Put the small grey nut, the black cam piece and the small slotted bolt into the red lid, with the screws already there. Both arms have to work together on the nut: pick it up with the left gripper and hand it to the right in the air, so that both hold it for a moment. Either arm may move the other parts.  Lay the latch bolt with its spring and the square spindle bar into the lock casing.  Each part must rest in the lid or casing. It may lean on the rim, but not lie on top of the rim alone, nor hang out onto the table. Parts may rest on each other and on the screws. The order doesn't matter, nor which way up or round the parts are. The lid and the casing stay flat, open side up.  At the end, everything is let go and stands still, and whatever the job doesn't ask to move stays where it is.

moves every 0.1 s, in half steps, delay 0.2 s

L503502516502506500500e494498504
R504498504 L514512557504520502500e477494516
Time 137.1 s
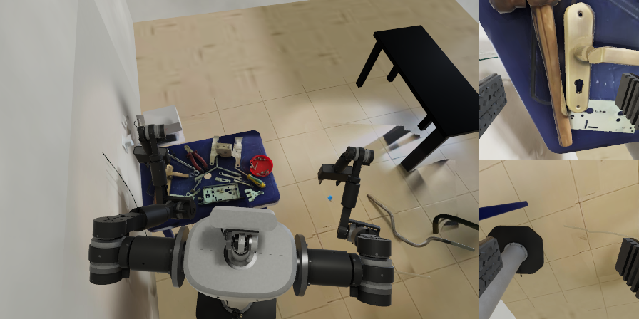C560 R616832407497600499600503493080e621812340 L404819422498600500600502494080e427805363

R504498504 L527522598506534506500e456488529
L539536619504542506500e439482541
L545554617500544502500e427476546
L537568596496538500500e425472544
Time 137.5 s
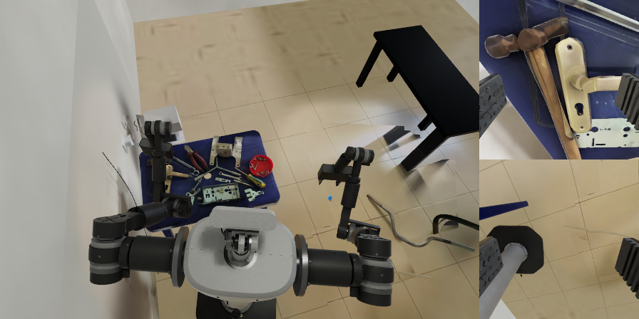C560 R616832407497600499600503493080e621812340 L409823437497600504597504475080e421803367

L523572568492528499500e431470539
L509564543492518499500e444474530
L500542524494510500500e465482519
L497518508e487492509
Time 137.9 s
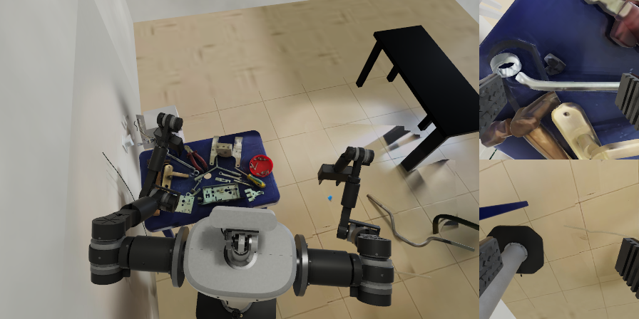C560 R616832407497600499600503493080e621812340 L418836454500600502588501452080e408798375

L496504502
hold
hold
hold
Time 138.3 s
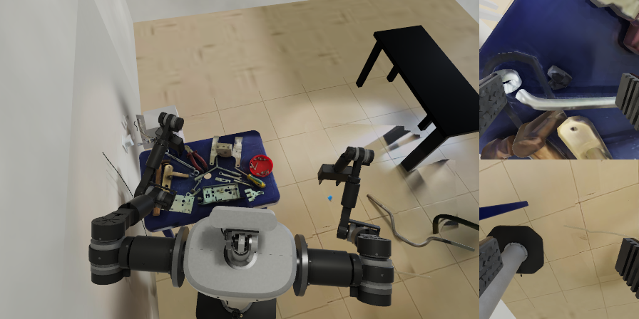C560 R616832407497600499600503493080e621812340 L418840456500600500586500449080e403796377

hold
L502504502500498500460
L500504500500498500460
L500504498500500500470
L500504500500500500490
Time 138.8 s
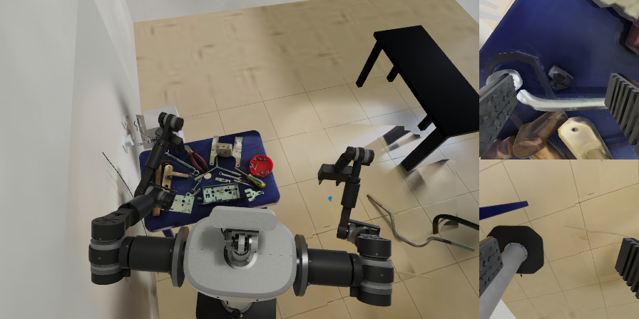C560 R616832407497600499600503493080e621812340 L417840456499600500587500450055e403796377

L498504500
L498506500500498500500
L500506498
L500506498
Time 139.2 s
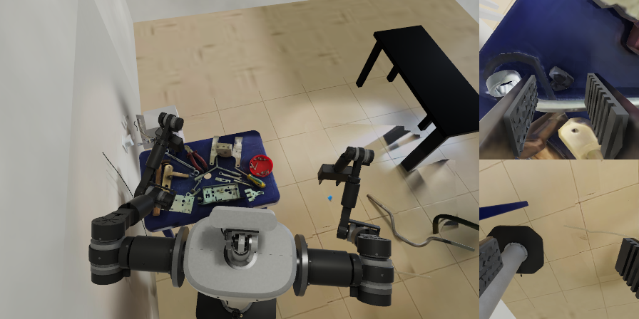C560 R616832407497600499600503493080e621812340 L417840457500600500587500450035e403796377

L500506500
L500506500500498500500
L500504500
L500504498
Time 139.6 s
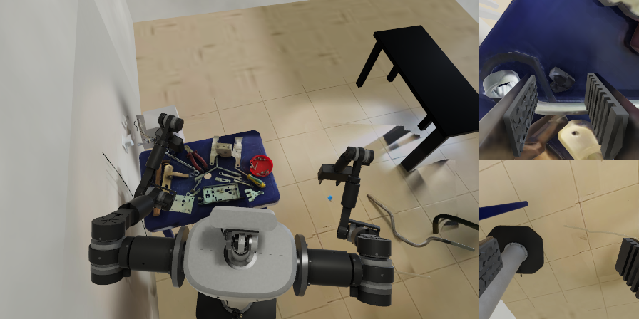C560 R616832407497600499600503493080e621812340 L417841456499600500587500451035e403797377

hold
hold
hold
hold
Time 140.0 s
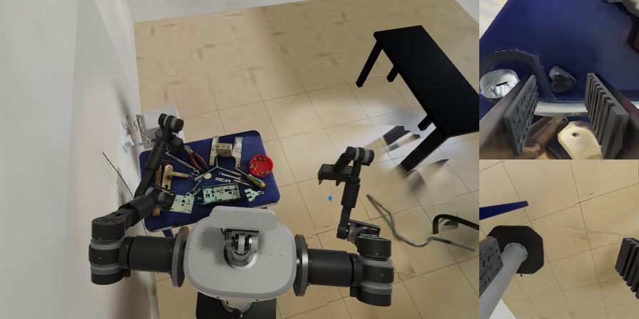C560 R616832407497600499600503493080e621812340 L417842456499600500587501452035e403797376

L502506500
L506512500
L508514499500502500500
L506514500
L502518500
L500520500
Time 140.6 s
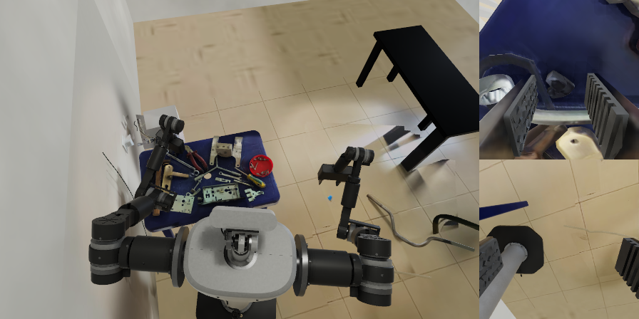C560 R616832407497600499600503493080e621812340 L418844456499600500587501452035e404798376

L502518498
L500516498
L500512500
L500508500
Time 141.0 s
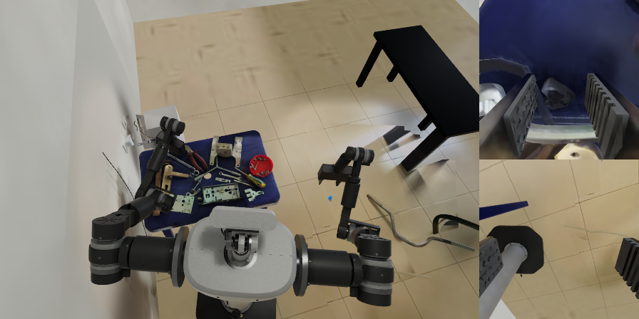C560 R616832407497600499600503493080e621812340 L418848456500600500587500452035e404798375

L500504500500502500495
L500502500500502500495
L500500500500500500490
L500500500500500500490
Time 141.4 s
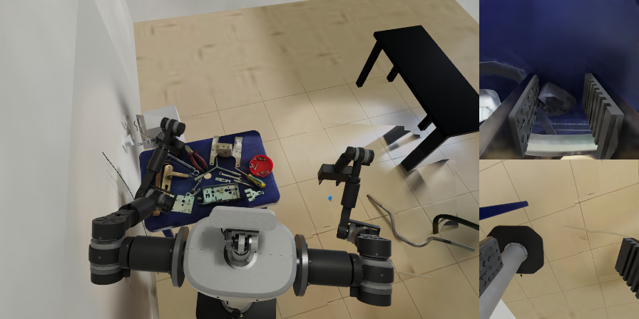C560 R616832407497600499600503493080e621812340 L418849456500600500587500451032e404799375

L500500500500500500490
L500500500500500500490
L500500500500500500490
L500500500500500500495
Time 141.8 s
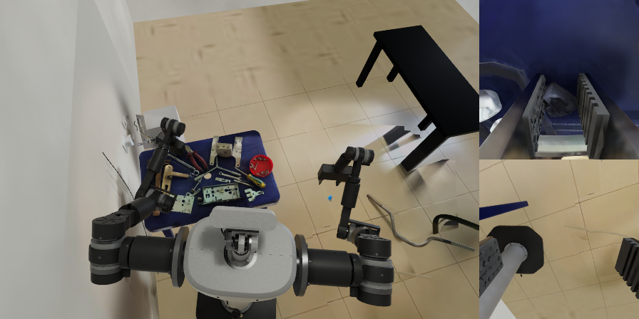C560 R616832407497600499600503493080e621812340 L418849456500600500587500451022e404799375

L500500500500500500495
L502494502500500500495
L504486506500500500505
L505472510
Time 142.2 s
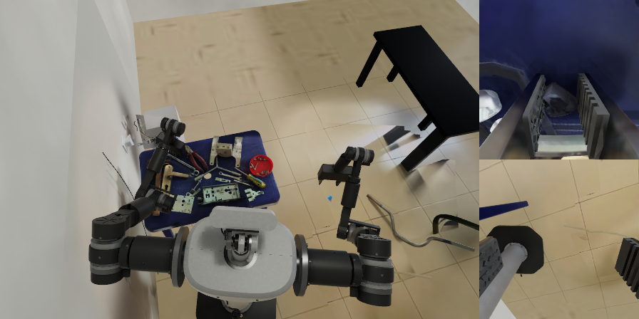C560 R616832407497600499600503493080e621812340 L418849456499600500587500451022e404799375

L507460512
L526436496
L545414483
L535444489
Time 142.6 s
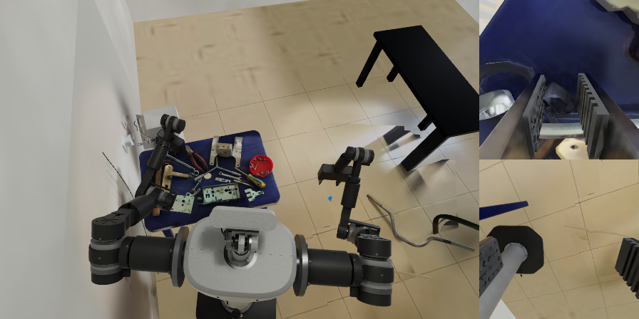C560 R616832407497600499600503493080e621812340 L418845457499600500587501451022e404797377

L514482501e498496504
Le490500503
hold
hold
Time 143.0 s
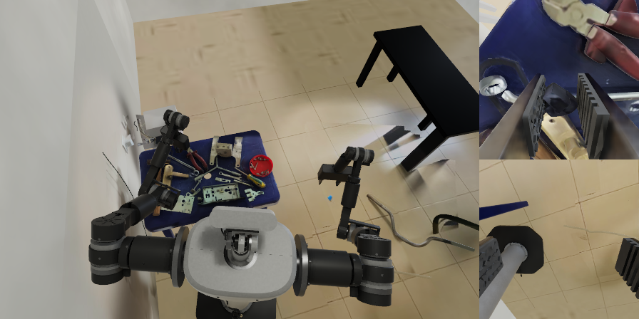C560 R616832407497600499600503493080e621812340 L425834455500600500587500451022e408795378

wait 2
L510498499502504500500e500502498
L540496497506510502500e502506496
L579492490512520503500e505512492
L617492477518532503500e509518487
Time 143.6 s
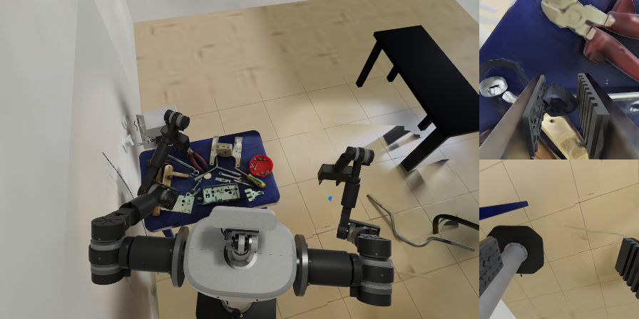C560 R616832407497600499600503493080e621812340 L427833455499600501586501449022e407795378

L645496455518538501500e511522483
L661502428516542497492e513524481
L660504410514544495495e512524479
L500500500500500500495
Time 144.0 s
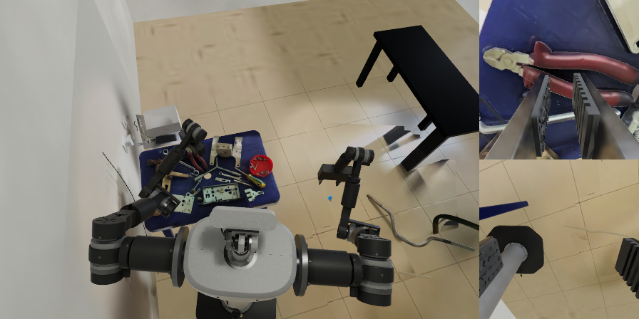C560 R616832407497600499600503493080e621812340 L452832449500599514572509432014e408798376

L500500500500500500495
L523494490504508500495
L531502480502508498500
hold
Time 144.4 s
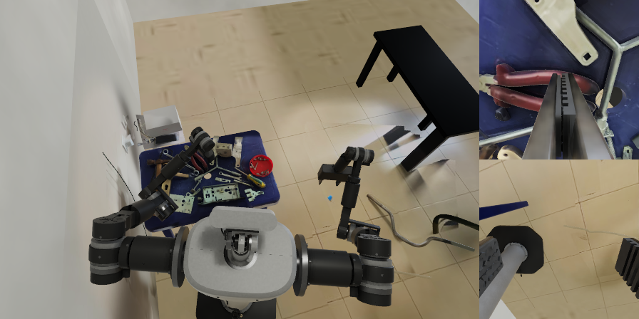C560 R616832407497600499600503493080e621812340 L463832443503599517565511425000e408799375

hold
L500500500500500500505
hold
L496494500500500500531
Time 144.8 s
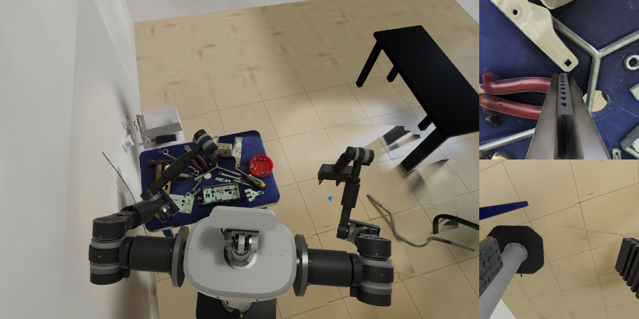C560 R616832407497600499600503493080e621812340 L465832442504598517564511424000e409800374

L490490501500500500531
L492492503500500500519
L496498500
L500498500
hold
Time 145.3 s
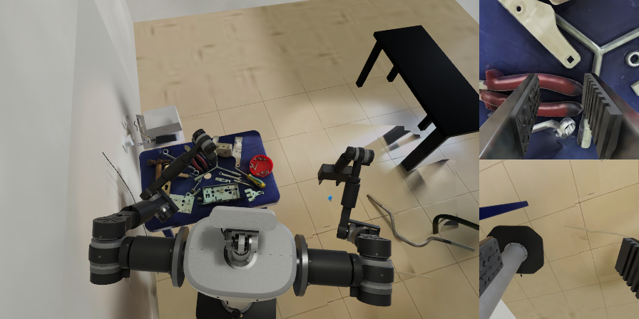C560 R616832407497600499600503493080e621812340 L464831442504598517564510424031e409800374

hold
L477506510496494500500e494498502
L422520532490476503500e482496505
L363536548482456503500e468492506
L335544544478448502500e460490507
L346538532478452500500e462490505
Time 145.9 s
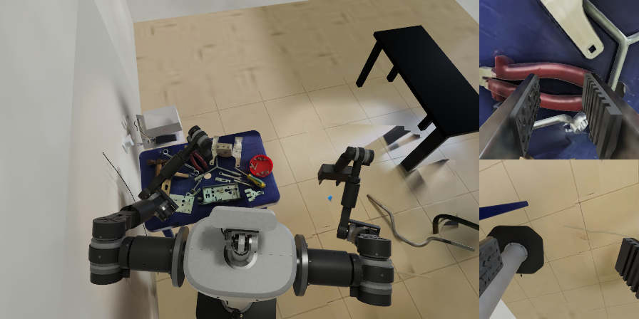C560 R616832407497600499600503493080e621812340 L458832444503599514569508428031e407800375

L397526516486468499500e476492504
L456510505494486498500e490498501
L490502501
hold
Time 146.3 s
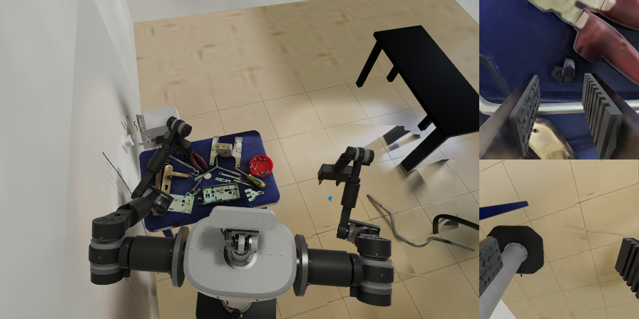C560 R616832407497600499600503493080e621812340 L428840451500600500588501453031e400798376

hold
hold
L506504498e502504498
L514512493e508508493
L515514491e507510491
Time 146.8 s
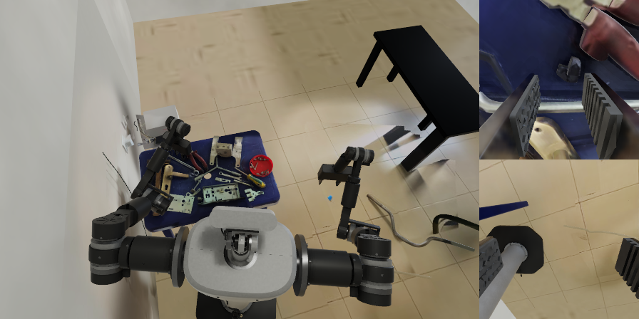C560 R616832407497600499600503493080e621812340 L427840451500600500589500454031e400798376

L510508493e504506494
hold
hold
hold
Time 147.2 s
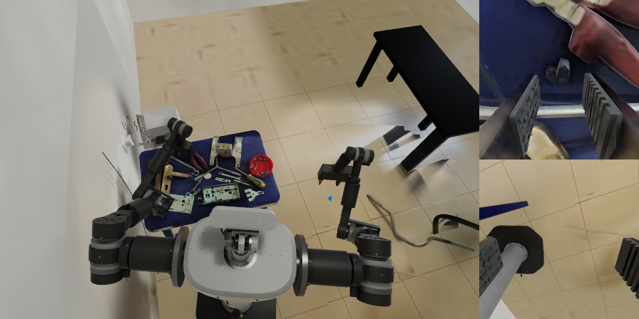C560 R616832407497600499600503493080e621812340 L429842450500600499589500454031e401799375

hold
L496506500
L494514500
L494516498
L494516498
L498520500
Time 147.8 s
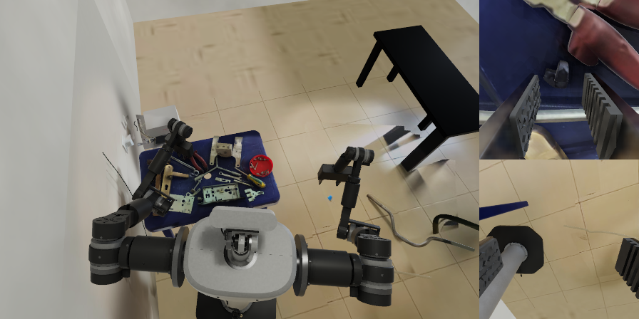C560 R616832407497600499600503493080e621812340 L429843450500600500589500455031e401799375

L498522500
L498520498
L500518498
L500514498
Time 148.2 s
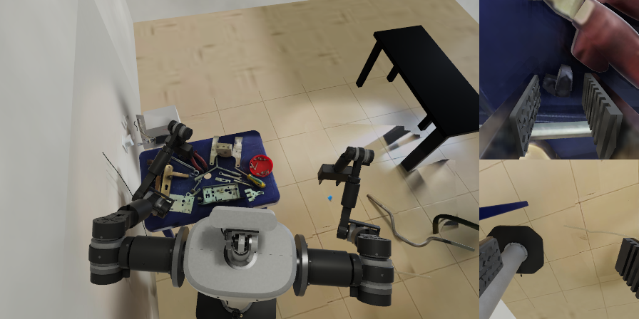C560 R616832407497600499600503493080e621812340 L429847450501600500589499455031e401800374

L500508500
L500504500500500500495
L500502500500500500495
L500500500500500500490
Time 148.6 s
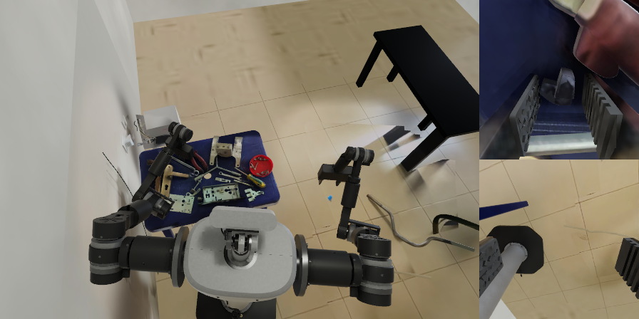C560 R616832407497600499600503493080e621812340 L429849450501600500589499455030e401801373

L500500500500500500490
L500500500500500500490
L498500500500500500490
L500500500500500500495
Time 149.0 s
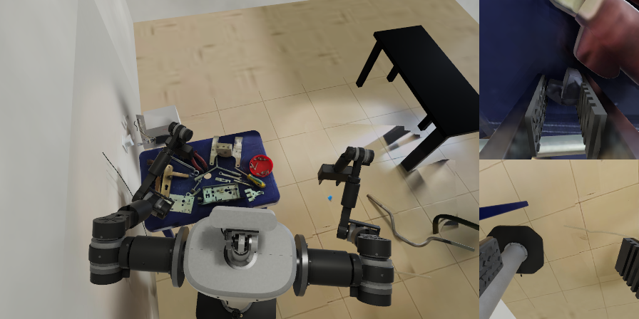C560 R616832407497600499600503493080e621812340 L429849450501600500589499455021e401801373

L500500500500500500495
L500492500500500500495
L500484500500500500505
L500464502
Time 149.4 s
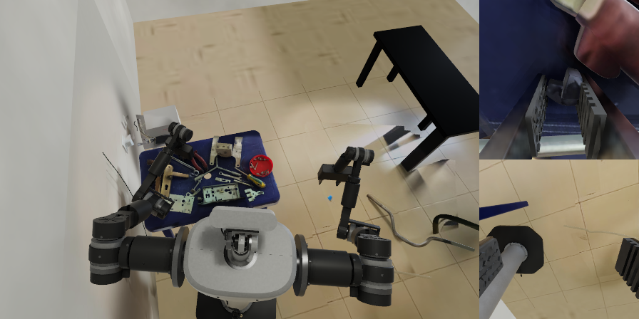C560 R616832407497600499600503493080e621812340 L429849450500600500589499455021e401801373

L500448502
L522432494
L541422483
L531452490
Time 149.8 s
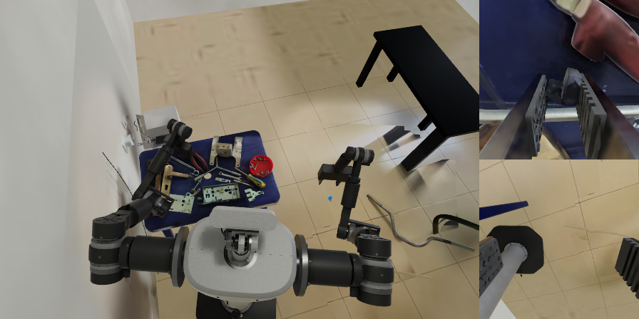C560 R616832407497600499600503493080e621812340 L428842449500600499589500455021e401799374

L514484499
hold
hold
hold
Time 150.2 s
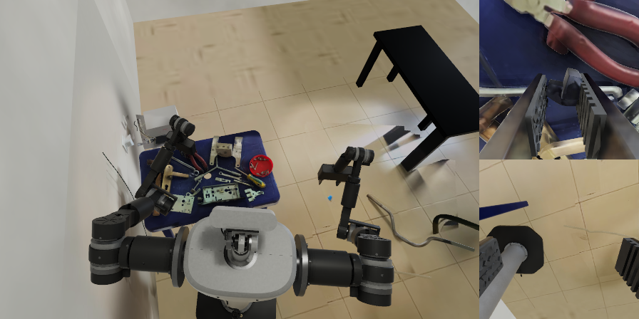C560 R616832407497600499600503493080e621812340 L434833447500600500589500454021e404798376

L514500499502504502500e502500500
L552500496508516501500e510504497
L597500487512530501500e522506494
L636502472516542499500e529508492
L663502454518548497500e535510489
L670504435516550497500e537510489
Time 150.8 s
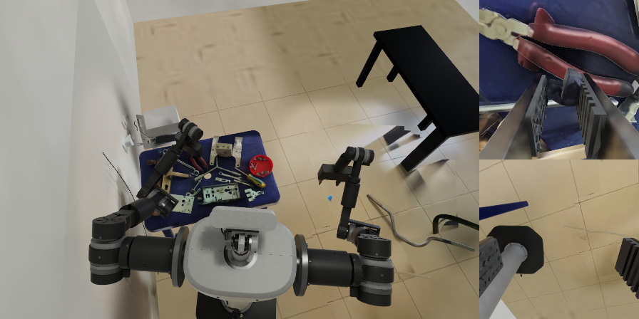C560 R616832407497600499600503493080e621812340 L447833446500600507582504442021e407798376

L657502426514548495500e535510489
L625500431512538495500e529508488
L577502450506524496500e517506491
L530502478502510498500e508504495
